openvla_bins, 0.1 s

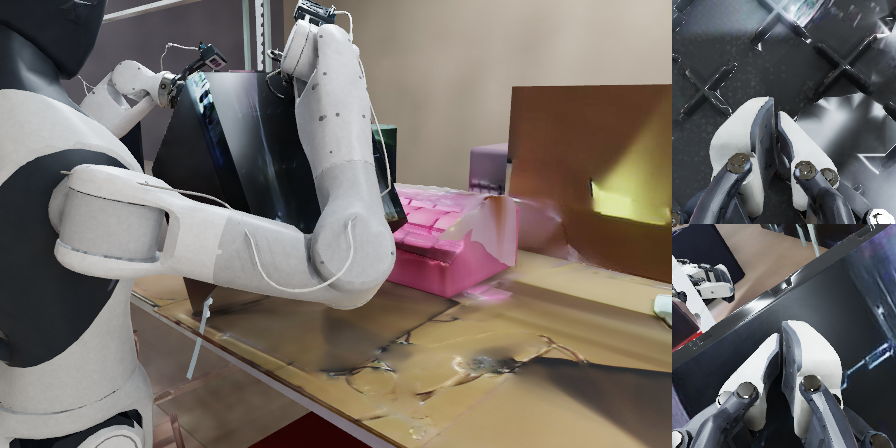R -76 -273 1027, -21 -13 97, 92 30 24, 0. L -219 -259 1195, 95 25 -17, -16 -7 -99, 0. Camera 451, -1 -97 -24

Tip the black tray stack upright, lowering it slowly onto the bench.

131 130 125 131 128 129 0 119 142 144 122 129 131 0
